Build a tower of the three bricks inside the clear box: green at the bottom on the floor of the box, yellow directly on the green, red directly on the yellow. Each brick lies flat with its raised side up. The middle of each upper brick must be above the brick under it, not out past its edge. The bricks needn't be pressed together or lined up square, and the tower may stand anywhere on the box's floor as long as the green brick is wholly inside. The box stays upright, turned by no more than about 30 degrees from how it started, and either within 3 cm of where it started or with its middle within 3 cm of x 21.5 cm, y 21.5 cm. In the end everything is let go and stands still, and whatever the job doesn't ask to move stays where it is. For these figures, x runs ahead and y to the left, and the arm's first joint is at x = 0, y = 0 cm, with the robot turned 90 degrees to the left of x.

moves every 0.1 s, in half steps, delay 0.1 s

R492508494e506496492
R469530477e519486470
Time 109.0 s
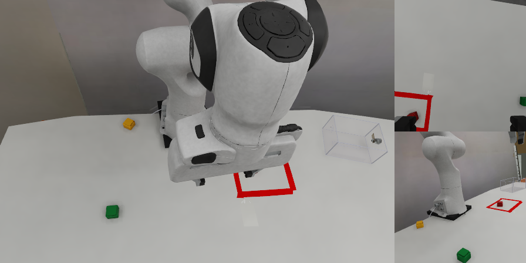C554 R516601296499600496402498480079e492518410

R435564454501502499500e535474434
R398598441503504500500e541464396
R371620446503504500500e533466369
R349634466501504499500e512478355
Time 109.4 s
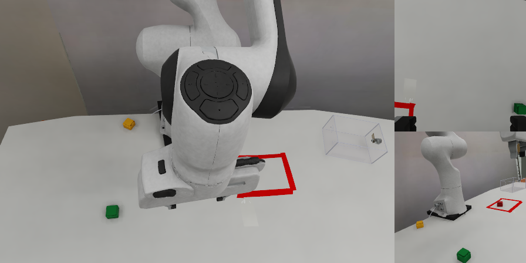C554 R500616287499600498402499482079e497514396

R336644494501504499500e488490349
R336648521501506499500e461506349
R353642546e439520364
R375626564500504500500e427530388
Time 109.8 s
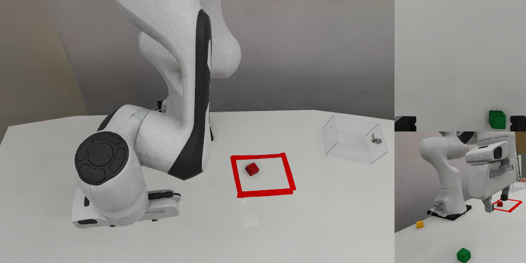C554 R467646289500600500401500486079e493513367

R400604571e427532418
R432576559499504499500e435530445
R464544535e458520471
R492514510e488508489
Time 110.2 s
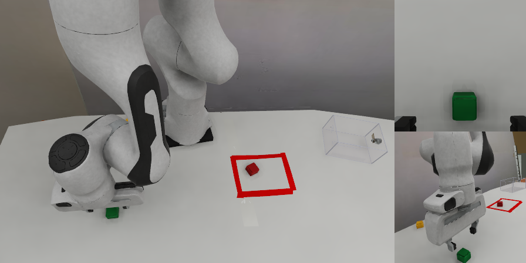C554 R447665302501600500401501489079e480518350

R504500496
hold
hold
hold
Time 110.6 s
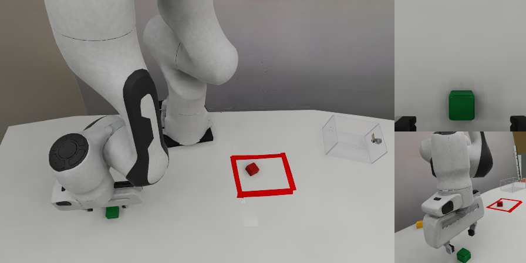C554 R447666303501600500401501489079e478520349

R501516501500500500495
R501530501500498500495
R501538501500498500493
R499522499500500500493
R497512497500500500495
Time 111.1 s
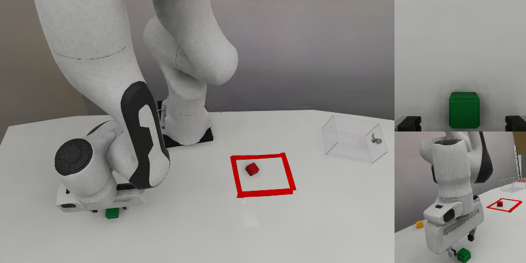C554 R448671303501600500401501488064e475522345

R499512499500500500493
R499518501500500500493
R497518500499500501493
R497516500
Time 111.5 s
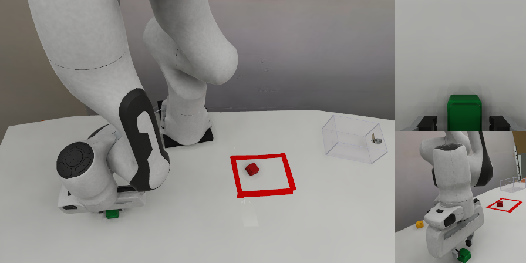C554 R447674303501600500401501488048e474524342

R499516501
R497514500
R499506499
hold
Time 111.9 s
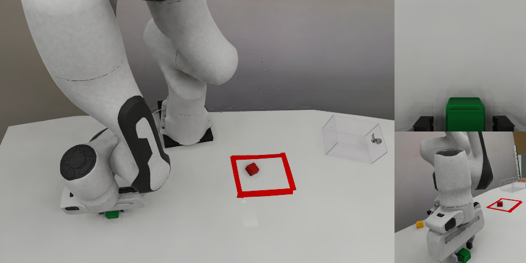C554 R448677304501600500401501488050e472526340

hold
hold
R499500499500498500495
R499500499500498500495
R499500501500500500493
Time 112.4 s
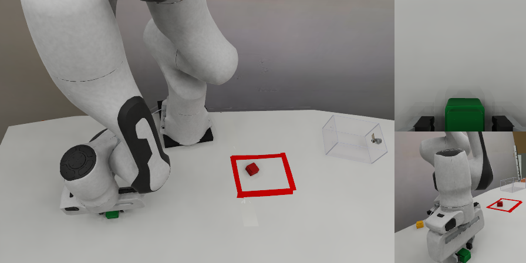C554 R447677303501600500401501488044e472526340

R499500501500500500493
R499500501500500500493
R500500500500500500493
R500500500500500500493
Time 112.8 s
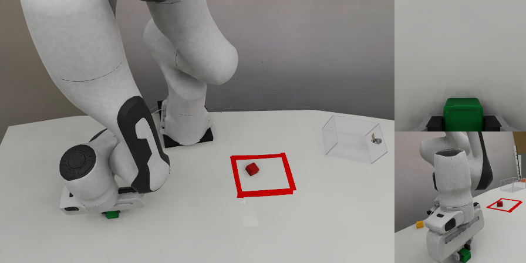C554 R447677303501600500401501488032e472526340

R500500500500500500495
R500500500500500500495
R500460500500500500506
R500420500
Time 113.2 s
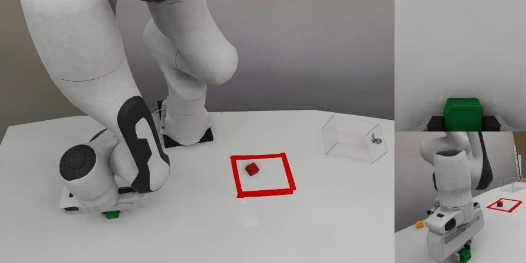C554 R447676303500600500401500488031e473525341

R501432501
R504478504
R503518503
R499510499
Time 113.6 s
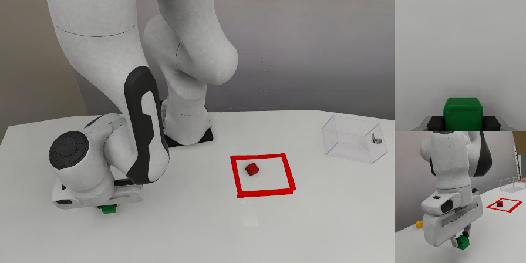C554 R447666304501600500401501488031e479519350

R499496496
hold
hold
hold
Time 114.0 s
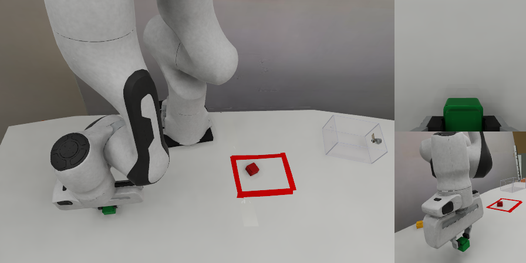C554 R447667303501600500401501488031e479519349

hold
R503500497e501500499
R511500485500492500500e506500495
R526498469500484500500e511502488
R542498451500476500500e517502482
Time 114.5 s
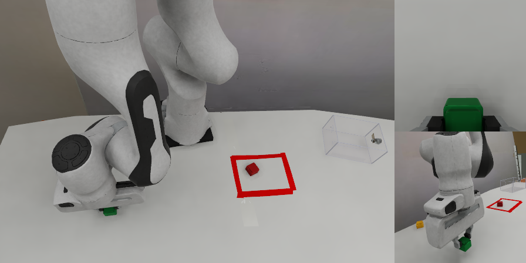C554 R449667302500600500401500484031e479519348

R556496439500468500500e522504480
R570496432500462500500e528504475
R588496424501458499500e535506474
R609496421501452499500e543506473
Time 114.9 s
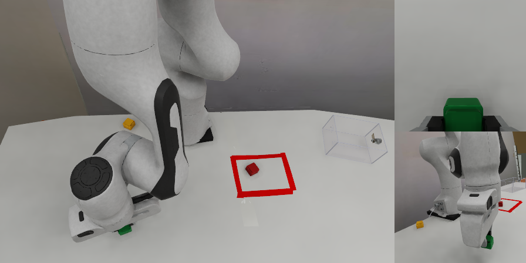C554 R462666289500600500409500459031e485520344

R628494421500448500500e548508473
R646492426500444500500e555508477
R665490435500438500500e562508479
R681490447501436499500e567508485
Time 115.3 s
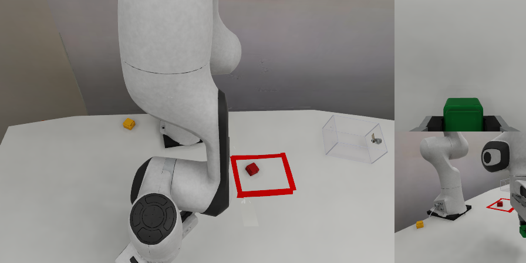C554 R491664273500600500434500425031e496521339

R697488465501434499500e573508491
R710488486501432499500e577510498
R719486508500432500500e579510507
R725486532500430500500e580510514
